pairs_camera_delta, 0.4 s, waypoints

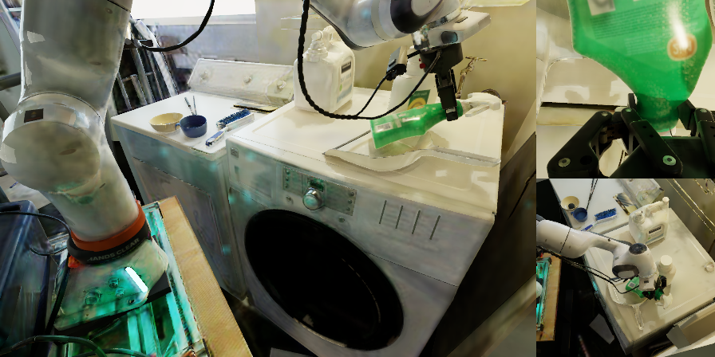R 439 -162 621, 47 76 44, 42 -64 65, 47. Camera 441, -7 -82 -57

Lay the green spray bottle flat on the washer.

position x=-88 y=-51 z=-39 rotation rx=-3.6 ry=+1.7 rz=-5.5 grip=-39
